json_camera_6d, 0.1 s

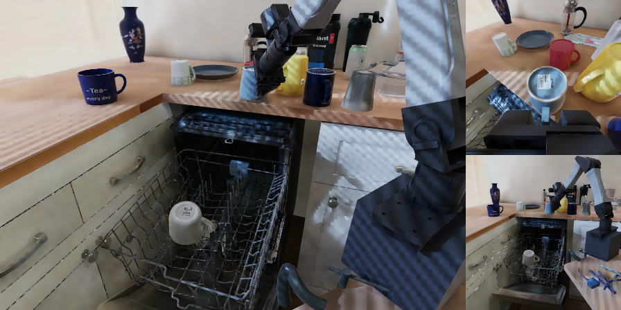R 79 -180 813, -24 15 96, 96 -8 26, 11. Camera 261, 0 -88 -47
{"arm": {"position": [0.079, -0.180, 0.813], "rotation": [-0.120, -0.985, 0.124, 0.962, -0.084, 0.258], "gripper": 0.011}}

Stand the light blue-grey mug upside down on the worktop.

{"arm": {"position": [0.069, -0.174, 0.826], "rotation": [-0.122, -0.987, 0.102, 0.954, -0.089, 0.285], "gripper": 0.000}}
